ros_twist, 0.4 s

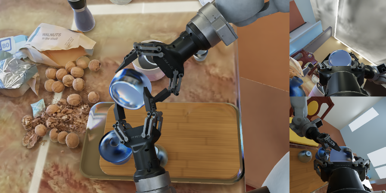R 411 202 231, -18 91 -38, 48 42 77, 102. L 408 205 232, 88 -7 48, -37 -71 59, 83. Camera -42 226 853, 56 -6 -82, -27 -96 -11

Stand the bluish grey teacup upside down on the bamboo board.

right_twist: {linear: {x: -0.001, y: 0.002, z: -0.002}, angular: {x: 0.00, y: 0.00, z: 0.00}}
right_gripper: {position: 0.098}
left_twist: {linear: {x: 0.000, y: 0.000, z: 0.000}, angular: {x: 0.00, y: 0.00, z: 0.00}}
left_gripper: {position: 0.043}
